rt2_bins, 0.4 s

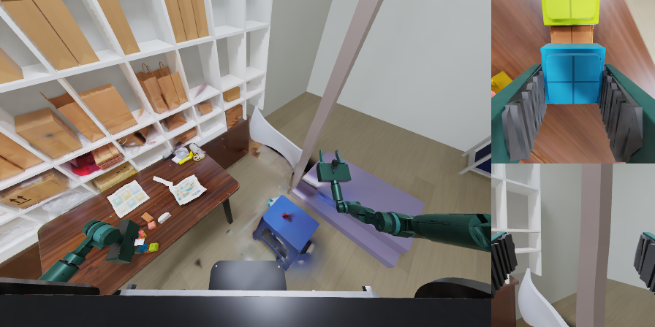R 677 -452 244, 94 0 33, 0 -100 1, 80. L 233 516 49, 1 -1 -100, -99 -16 -1, 32. Base. Camera 61 1 891, 64 1 -77, 1 -100 -1

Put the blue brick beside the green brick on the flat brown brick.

0 128 128 128 128 128 128 0 130 126 124 128 130 130 170 128 128 128
